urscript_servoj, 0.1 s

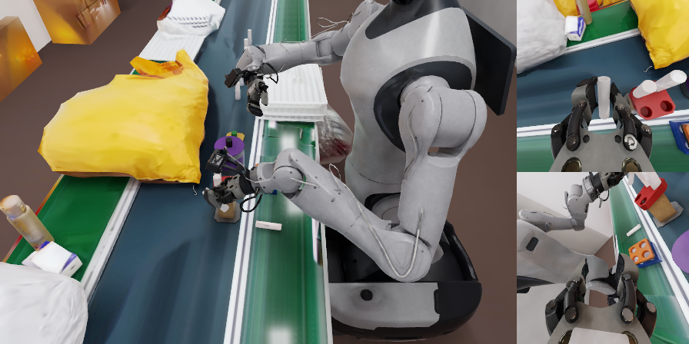R joints -62 -38 65 -87 39 -33 85, 344 -164 262, -15 97 -18, 55 -7 -83, 50. L joints 75 -58 -58 -118 76 25 -49, 486 172 211, 86 -9 -50, -20 -96 -17, 20. Camera 357 755 919, 0 -69 -73, -100 1 0
servoj([-1.0772, -0.6695, 1.1316, -1.5156, 0.6865, -0.5753, 1.4858]) # right
rq_move(149) # right
servoj([1.3149, -1.0166, -1.0191, -2.0591, 1.3180, 0.4432, -0.8529]) # left
rq_move(213) # left

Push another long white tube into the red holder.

servoj([-1.0313, -0.6477, 1.0814, -1.5874, 0.4765, -0.7019, 1.3875]) # right
rq_move(151) # right
servoj([1.4924, -1.0173, -0.9090, -2.1446, 1.5215, 0.5426, -0.6028]) # left
rq_move(255) # left
